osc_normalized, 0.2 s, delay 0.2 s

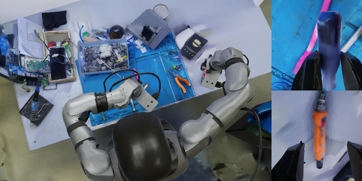R 233 -350 62, 7 -5 -100, 57 82 0, 43. L 216 -48 94, 2 -19 -98, -50 85 -18, 20. Camera 42 24 1045, 19 -6 -98, -29 -96 0

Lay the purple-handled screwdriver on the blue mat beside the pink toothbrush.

[0.000, 0.000, 0.000, 0.000, 0.000, 0.000, -0.10, -0.012, -0.145, -0.075, -0.018, -0.001, -0.198, 0.81]
